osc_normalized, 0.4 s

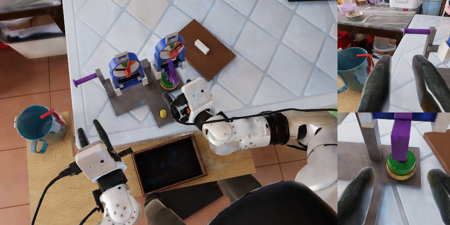R 304 -89 82, 90 -1 -43, -3 -100 -3, 55. L 307 121 175, 98 -11 -15, -11 -99 -1, 22. Camera 141 43 680, 21 -13 -97, -54 -84 0

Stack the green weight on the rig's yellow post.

[0.091, -0.020, -0.051, -0.024, -0.048, -0.001, -0.32, 0.000, 0.000, 0.000, 0.000, 0.000, 0.000, 0.48]
